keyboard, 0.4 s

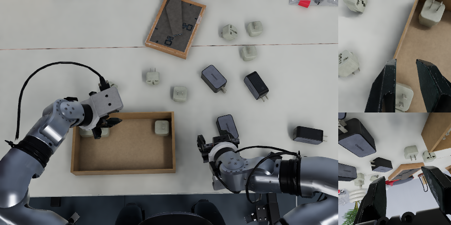R 96 807 213, -17 73 66, -98 -4 -21, 47. L -126 832 267, 55 80 24, 37 3 -93, 22. Camera 917, 0 95 31, 100 0 0

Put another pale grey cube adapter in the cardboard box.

R> d8 r1 k4 e6 j3 x1 L> d37 r1 w14 i2 q16 l2
